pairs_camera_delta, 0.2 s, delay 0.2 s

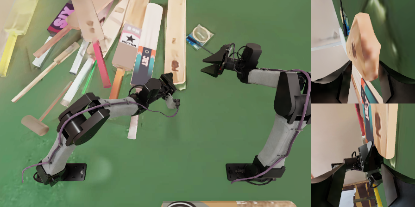R 235 -185 742, -93 -26 25, 11 47 88, 63. L 70 -128 786, 72 -44 53, -30 50 81, 45. Camera 731, 0 -33 -95

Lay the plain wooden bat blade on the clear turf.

R: position x=+0 y=+0 z=+0 grip=-1 | L: position x=-13 y=-6 z=+11 rotation rx=-1.2 ry=-3.7 rz=-7.7 grip=+1
